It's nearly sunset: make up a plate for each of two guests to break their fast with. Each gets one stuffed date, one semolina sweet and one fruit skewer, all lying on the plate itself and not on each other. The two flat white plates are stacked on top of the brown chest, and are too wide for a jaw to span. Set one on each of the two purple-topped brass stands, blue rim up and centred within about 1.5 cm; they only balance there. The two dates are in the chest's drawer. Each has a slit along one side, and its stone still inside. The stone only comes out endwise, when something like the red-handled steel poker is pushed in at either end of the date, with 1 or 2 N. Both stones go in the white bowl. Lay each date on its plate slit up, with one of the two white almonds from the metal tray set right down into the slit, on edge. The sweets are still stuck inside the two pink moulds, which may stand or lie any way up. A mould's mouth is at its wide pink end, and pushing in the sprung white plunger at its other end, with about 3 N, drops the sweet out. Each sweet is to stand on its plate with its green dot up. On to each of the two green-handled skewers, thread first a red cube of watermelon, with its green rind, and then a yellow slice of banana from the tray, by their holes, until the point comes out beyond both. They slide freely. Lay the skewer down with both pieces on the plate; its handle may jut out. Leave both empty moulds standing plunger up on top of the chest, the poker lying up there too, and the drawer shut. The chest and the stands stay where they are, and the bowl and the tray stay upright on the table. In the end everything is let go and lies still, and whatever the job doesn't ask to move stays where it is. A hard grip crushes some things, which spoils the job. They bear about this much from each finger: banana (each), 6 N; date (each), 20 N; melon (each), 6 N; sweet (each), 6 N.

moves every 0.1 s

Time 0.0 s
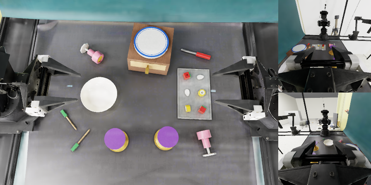C573 R545626289400501502502500600062 L461631292600506495495495400061

R491503506495502494460 L507496503505500499466
R483506512491505488460 L514492506510500497466
R477506518489508485460 L523487509515501496480
R477502521488509486472 L527483509517502495500
R478503522487510487486 L530484511520503494500
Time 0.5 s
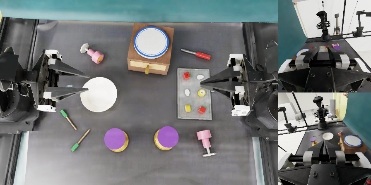C573 R539631293402520507510512599000 L467630294600505495495510401028

R479502522486510487500 L532485512521504494500
R480503523486511487500 L531488516521505494500
R482503523487511487500 L531490518521505494500
R483503524488512488500 L529494522520504494500
R484504524489512488500 L528496524520504494500
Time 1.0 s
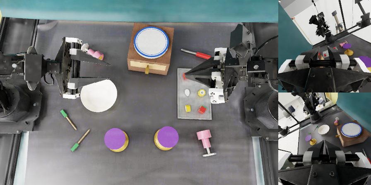C573 R531638302413547515532531590000 L482629302599501489489544411028

R485504524490512489500 L525498527520504494500
R487504525489512489500 L522500530521504494500
R489504526489512489500 L519504533521503494500
R489503526489513490500 L516507535520503493500
R493498518493509495500 L510501523513502495500
